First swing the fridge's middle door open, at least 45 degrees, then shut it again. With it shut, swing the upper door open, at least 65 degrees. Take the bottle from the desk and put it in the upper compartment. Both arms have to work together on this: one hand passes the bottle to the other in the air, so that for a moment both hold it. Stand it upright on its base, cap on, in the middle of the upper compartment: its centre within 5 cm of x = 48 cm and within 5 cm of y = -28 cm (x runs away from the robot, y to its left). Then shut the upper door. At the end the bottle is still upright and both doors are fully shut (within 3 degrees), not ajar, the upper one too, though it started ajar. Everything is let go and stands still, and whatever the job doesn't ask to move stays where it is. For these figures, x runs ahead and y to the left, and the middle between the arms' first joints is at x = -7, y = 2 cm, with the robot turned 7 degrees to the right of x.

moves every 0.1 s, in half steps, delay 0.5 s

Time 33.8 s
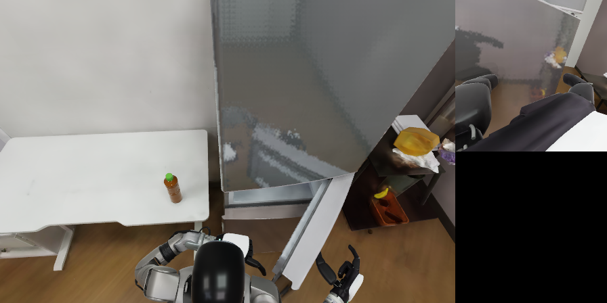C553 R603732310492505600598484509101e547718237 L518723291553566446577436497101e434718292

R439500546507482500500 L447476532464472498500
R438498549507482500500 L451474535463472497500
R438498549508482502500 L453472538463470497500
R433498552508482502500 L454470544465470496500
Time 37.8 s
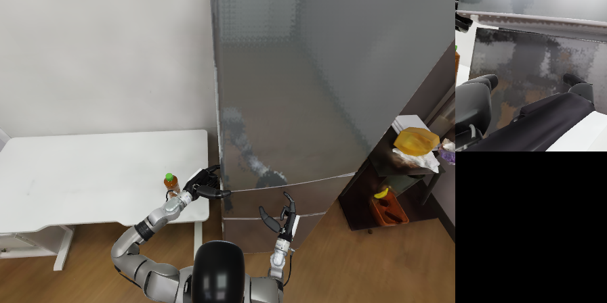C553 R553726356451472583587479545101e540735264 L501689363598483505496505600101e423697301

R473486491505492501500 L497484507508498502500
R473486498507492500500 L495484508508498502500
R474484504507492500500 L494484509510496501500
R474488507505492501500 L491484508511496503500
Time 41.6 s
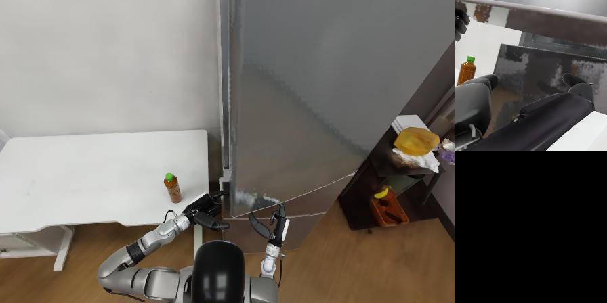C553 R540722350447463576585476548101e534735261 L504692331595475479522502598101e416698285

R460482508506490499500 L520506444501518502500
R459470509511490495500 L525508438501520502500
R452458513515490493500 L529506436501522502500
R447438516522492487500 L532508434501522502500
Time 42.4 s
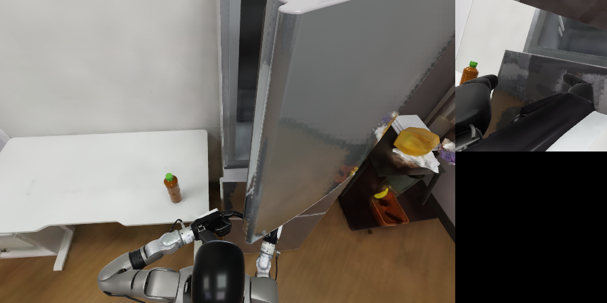C553 R534718352445460573583472548101e532736263 L511691312587474458544499590101e417701284

R466434509519498489500 L475514517502494499500
R475444501516500492500 L465516528504492500500
R482448497514500496500 L452522536504488502500
R485438495517500497500 L438530549504484502500
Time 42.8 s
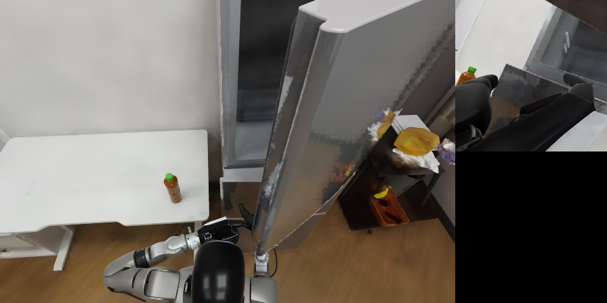C553 R530708354440457568580460545101e532737267 L515692304583475450552500585101e418702285

R484450496513500499500 L455520534505490501500
R488448488514502501500 L454518535505488501500
R492442484517502501500 L447524537505488504500
R498432478519504500500 L435530544505482504500
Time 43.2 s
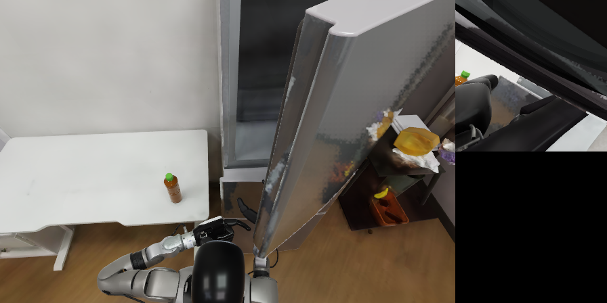C553 R529699355440454565579453539101e531737270 L509696309586475455547502588101e416699282

R496442481516502500500 L452518533504488502500
R499440479517502501500 L449518531504486502500
R504444479515502502500 L441520534502482503500
R509438476516504504500 L428524539502476503500
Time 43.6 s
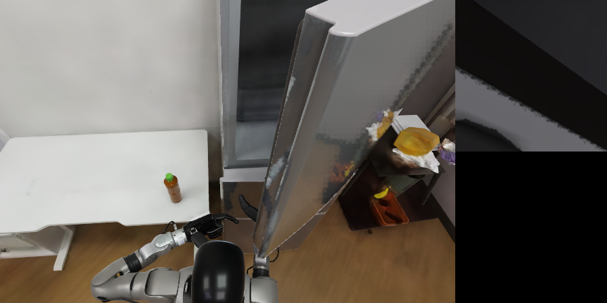C553 R530692353442450564580451534101e531737271 L500700316589477462540502592101e415696277

R504448479515502502500 L447516528504484502500
R503458482512500504500 L444514527504482502500
R505466485510500505500 L436518529502480503500
R510464485510500505500 L423522535503474505500
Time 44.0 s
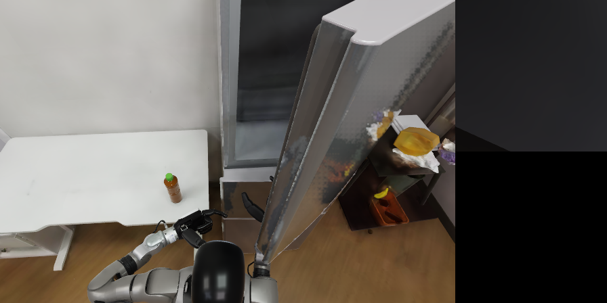C553 R533684350445445563581448526101e531737271 L491704322593478470531501595101e414695274

R504470488508498505500 L444514527503480505500
R504476491505498504500 L443514525503478505500
R503480493503498505500 L437516527502476503500
R506484494503498505500 L422520533502470503500
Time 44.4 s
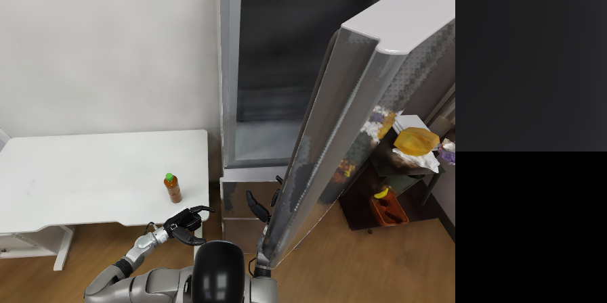C553 R536678347448441562583448520101e531737272 L481708327596479482519502598101e414694271

R502488496502496503500 L444514523502480503500
R505490497500496504500 L444514523501478506500
R511490498499498505500 L436518525501476506500
R513488499497498507500 L424520532501470506500
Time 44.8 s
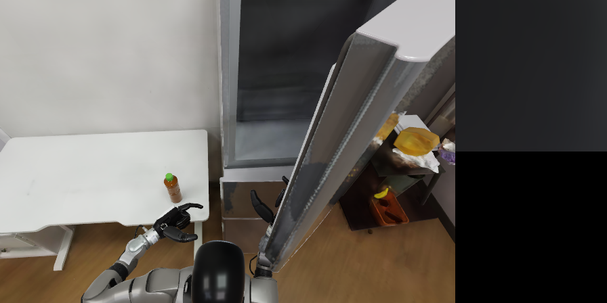C553 R540675345452438562585450517101e531737272 L471711332598481495505501600101e414694269

R521488499496500509500 L420522534501466506500
R523490500495500510500 L420524534500466507500
R523490500494500509500 L425524534501468506500
R528492500495502510500 L427526537500466507500
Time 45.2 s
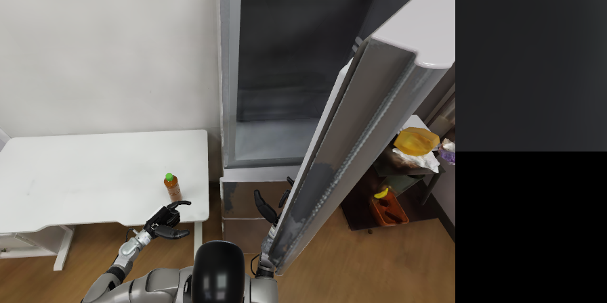C553 R543674344454437563587453516101e532737272 L462713337598482509491501600101e415695267

R534492498494502513500 L429528541500464507500
R529492498496502512500 L441526534498470508500
R542500496494498518500 L453536538496470509500
R551508492493494523500 L459544544495468510500
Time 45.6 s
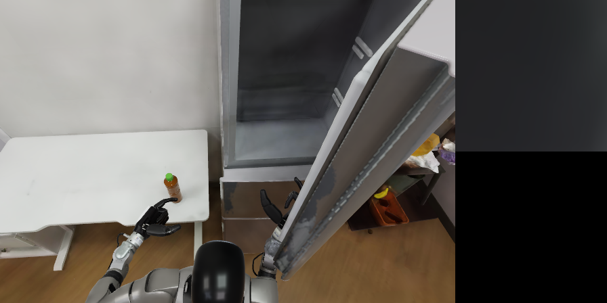C553 R549673344459437566590458515101e532737271 L449717343595483527473501596101e416697266

R559516490493492527500 L462550549494466509500
R564522487493492530500 L464552548492466510500
R558524488495494526500 L467550546492468510500
R551522488496494521500 L470548544493470511500
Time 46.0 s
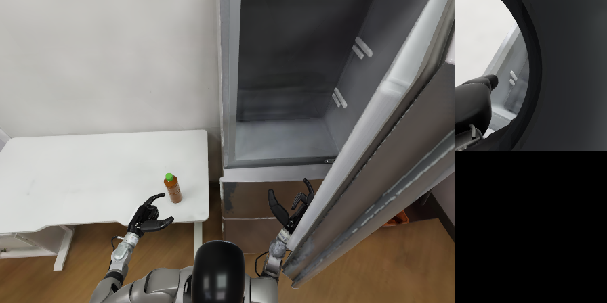C553 R556673343465437570592465514101e534737269 L439721350588484546454500589101e417701267

R543520490496496516500 L474546539493474511500
R540520492494496513500 L478544532493476511500
R526514496495498510500 L484534519494484509500
R522514498495498508500 L488528514495488508500
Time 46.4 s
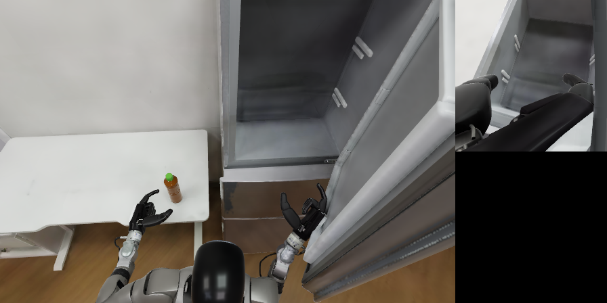C553 R568677340474436572597481518101e535736266 L434727360576487563436501577101e419706270

R518514499497498507500 L491524512495492508500
R515512498496496505500 L494522513495492508500
R509508499498496504500 L494518509498494508500
R508508502 L496514505498496508500
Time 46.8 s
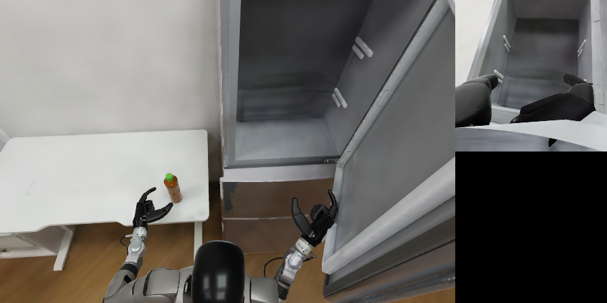C553 R576680337479435573598489518101e537736264 L431733367566490575425502566101e422711274

R508510502498498504500 L497512502499498505500
R505510501 L498506501499500505500
R506508499497498502500 L499508503
R507508500 L499508503500500507500
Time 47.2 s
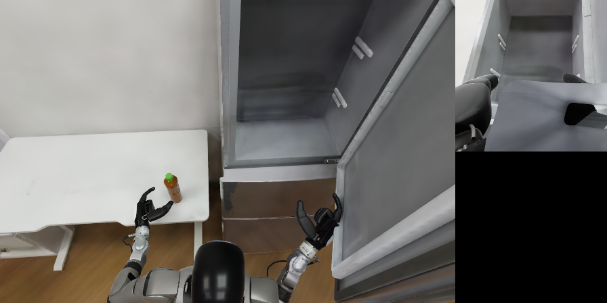C553 R580682335481436575598492518101e538735262 L429736369561492579421502561101e423713276

R504506502 L501508502500500507500
R500504504 L502504499500502507500
R496502505 L502500499501502506500
R491498505
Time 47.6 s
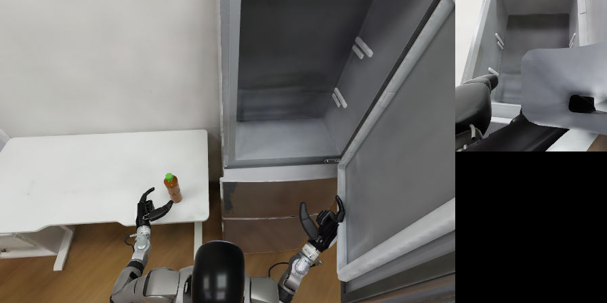C553 R582684334482437576598494518101e538735261 L429738370559492580420502560101e424714276

R491498505 L502498499501502506500
R491498505 L501498497499502505500
R491498505 L501498497499504505500
R491496505 L503498498500504504500
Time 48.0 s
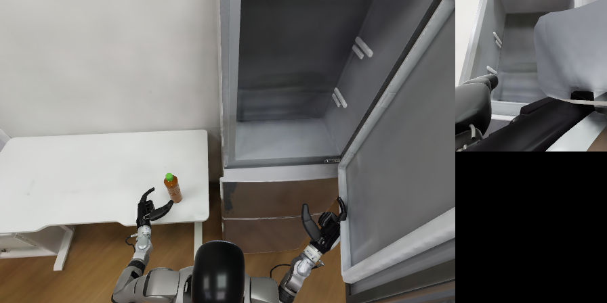C553 R584685334483438576598495518101e538735260 L429739370558493581419502559101e425715277

R492496507
R492496507 L501502497499502505500
R491496505 L501498497501504506500
R491498505 L501498497501504506500
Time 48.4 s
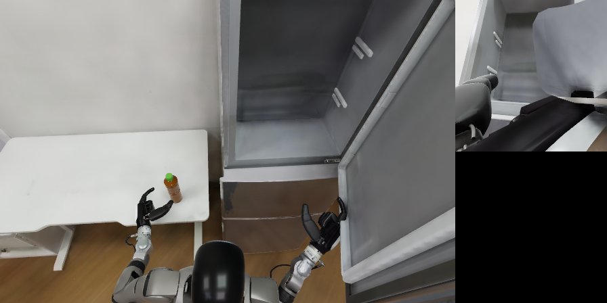C553 R584685334483438576598495518101e538735260 L429739371558493581419502558101e425715277

R491498505 L501500497500502504500
R492498507 L502498499500502504500
R491498505 L503498498500504504500
R492498507 L503498498499504505500
